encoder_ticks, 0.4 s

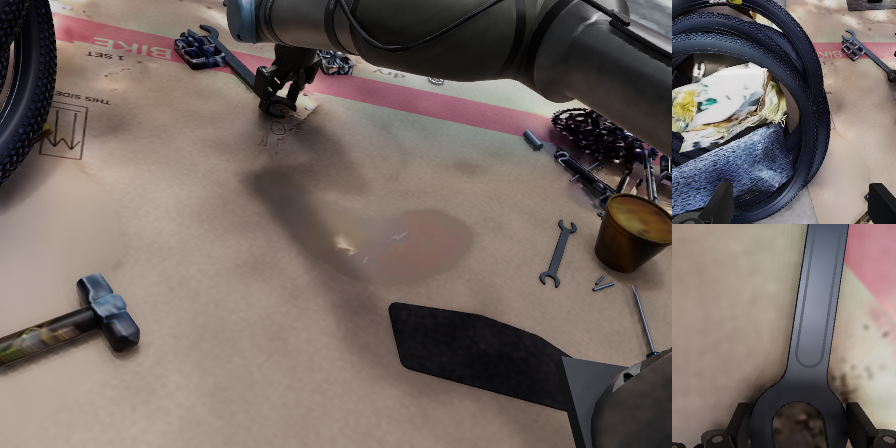R joints -61 -187 -19 -57 93 -19, 857 -57 23, 11 12 -99, 74 -68 0, 66. L joints -46 -53 -110 -86 72 41, 368 441 749, 48 -1 -88, -1 -100 0, 87. Camera -237 -61 708, 75 -11 -66, 3 -98 20
1348,-83,1833,1404,3108,1833,66,1527,1447,792,1065,2866,2520,87

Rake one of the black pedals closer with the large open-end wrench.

1337,-121,1917,1348,3125,1702,26,1527,1447,792,1065,2866,2520,87
